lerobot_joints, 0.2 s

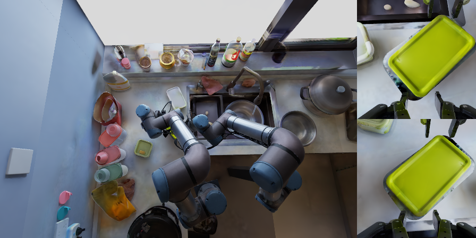R joints 119 -59 111 -153 -80 139, 449 236 93, 8 23 -97, 95 -32 0, 47. L joints 100 -59 103 -127 -103 -60, 546 388 92, -8 -23 -97, -95 31 0, 48. Camera 238 345 1339, 24 -7 -97, -28 -96 0
{"right_j1.pos": 118.9, "right_j2.pos": -59.0, "right_j3.pos": 110.7, "right_j4.pos": -152.7, "right_j5.pos": -80.3, "right_j6.pos": 139.2, "right_grip.pos": 54, "left_j1.pos": 100.1, "left_j2.pos": -58.8, "left_j3.pos": 103.1, "left_j4.pos": -127.1, "left_j5.pos": -102.6, "left_j6.pos": -60.1, "left_grip.pos": 55}

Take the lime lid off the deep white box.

{"right_j1.pos": 119.6, "right_j2.pos": -57.5, "right_j3.pos": 109.5, "right_j4.pos": -153.3, "right_j5.pos": -80.6, "right_j6.pos": 140.1, "right_grip.pos": 54, "left_j1.pos": 99.2, "left_j2.pos": -58.7, "left_j3.pos": 104.5, "left_j4.pos": -128.8, "left_j5.pos": -102.5, "left_j6.pos": -60.9, "left_grip.pos": 55}
